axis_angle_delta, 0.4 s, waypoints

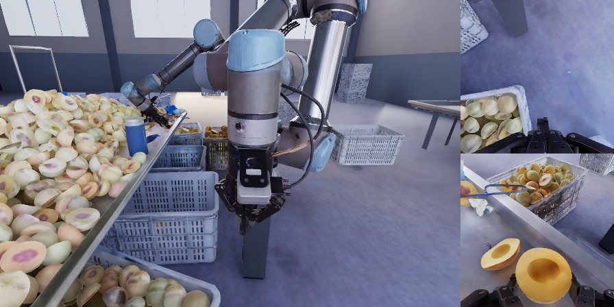R 536 -312 440, -40 -49 -77, -78 63 1, 63. L 50 656 520, 1 1 -100, -89 46 -1, 0. Camera 62 991 804, 5 -92 -38, -100 -6 1

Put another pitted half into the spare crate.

right position: 0.5 0.1 4.9; rotation: -0.79 0.61 0.00 2.5; gripper: 6.3
left position: 0.0 0.0 0.0
